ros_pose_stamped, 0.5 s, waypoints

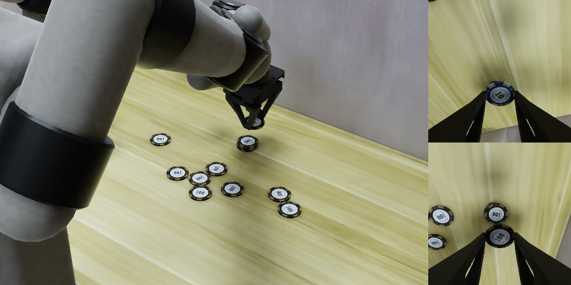R 569 33 66, 10 3 -100, 99 -4 9, 39. L 444 339 56, 1 0 -100, -94 33 -1, 39. Camera -343 -554 768, 66 49 -57, 60 -80 0
right_pose: {position: {x: 0.5688, y: 0.0333, z: 0.0664}, orientation: {x: 0.721, y: 0.691, z: 0.044, w: 0.023}}
right_gripper: {position: 0.0389}
left_pose: {position: {x: 0.4442, y: 0.3388, z: 0.0558}, orientation: {x: -0.577, y: 0.817, z: -0.003, w: 0.004}}
left_gripper: {position: 0.0388}

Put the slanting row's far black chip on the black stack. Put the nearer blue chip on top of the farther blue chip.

right_pose: {position: {x: 0.5712, y: 0.0423, z: 0.0631}, orientation: {x: 0.709, y: 0.703, z: 0.046, w: 0.024}}
right_gripper: {position: 0.0335}
left_pose: {position: {x: 0.4595, y: 0.3605, z: 0.0534}, orientation: {x: -0.577, y: 0.817, z: -0.001, w: 0.002}}
left_gripper: {position: 0.0335}
